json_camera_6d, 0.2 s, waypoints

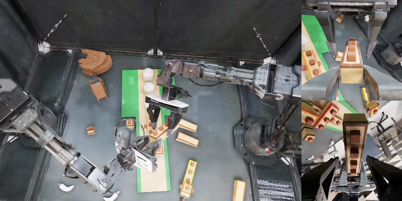R 37 100 694, -10 96 28, 75 25 -61, 53. L 15 129 677, 64 -41 65, 76 24 -60, 31. Camera 867, 1 -44 -90
{"right": {"position": [0.037, 0.100, 0.694], "rotation": [0.651, -0.148, 0.745, 0.753, 0.254, -0.607], "gripper": 0.053}, "left": {"position": [0.015, 0.129, 0.677], "rotation": [-0.092, -0.880, -0.466, 0.760, 0.241, -0.604], "gripper": 0.031}}

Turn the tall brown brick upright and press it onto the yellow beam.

{"right": {"position": [0.037, 0.109, 0.699], "rotation": [0.649, -0.148, 0.747, 0.755, 0.247, -0.607], "gripper": 0.054}, "left": {"position": [0.017, 0.122, 0.672], "rotation": [-0.116, -0.882, -0.457, 0.761, 0.217, -0.612], "gripper": 0.000}}
